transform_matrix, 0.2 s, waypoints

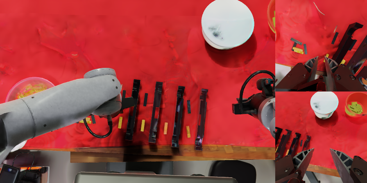R 261 -283 163, 33 5 -94, 15 -99 0, 43. L 218 96 53, -8 0 -100, 25 -97 -2, 17. Camera 98 14 1086, 19 1 -98, 4 -100 0
right matrix: 0.930 0.152 0.334 0.261 0.143 -0.988 0.049 -0.283 0.337 0.002 -0.941 0.163; gripper: 0.043
left matrix: 0.966 0.246 -0.084 0.218 0.246 -0.969 -0.002 0.096 -0.082 -0.019 -0.996 0.053; gripper: 0.017

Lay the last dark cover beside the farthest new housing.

right matrix: 0.931 0.149 0.332 0.261 0.142 -0.989 0.045 -0.283 0.335 0.006 -0.942 0.163; gripper: 0.044
left matrix: 0.650 0.759 -0.044 0.225 0.759 -0.651 -0.012 0.144 -0.038 -0.025 -0.999 0.051; gripper: 0.018
